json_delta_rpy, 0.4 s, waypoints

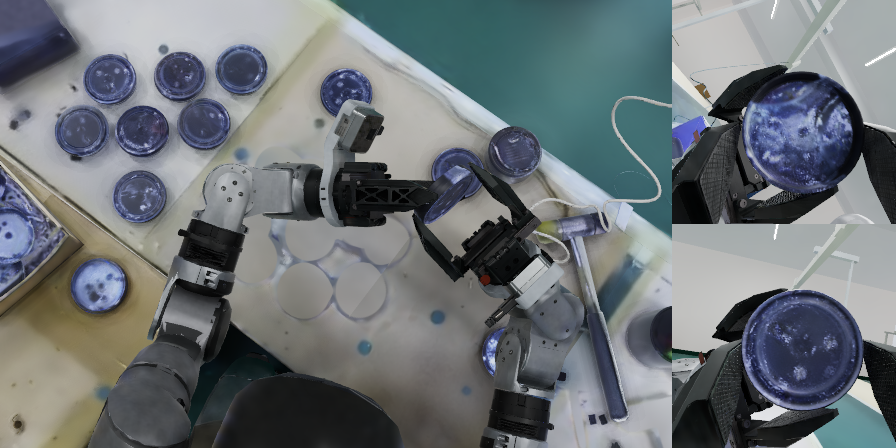R 293 -42 243, 34 77 54, 86 -49 16, 65. L 297 -33 245, 13 -88 46, -36 39 85, 64. Camera 91 1 973, 20 6 -98, 30 -95 0

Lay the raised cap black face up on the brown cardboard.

{"right": {"position": {"x": 0.0, "y": -0.7, "z": -2.0}, "rotation": {"roll": 0.0, "pitch": 0.5, "yaw": 0.1}, "grip": 0.49}, "left": {"position": {"x": -0.2, "y": 1.4, "z": -2.5}, "rotation": {"roll": 0.1, "pitch": 0.0, "yaw": -0.1}, "grip": 0.95}}
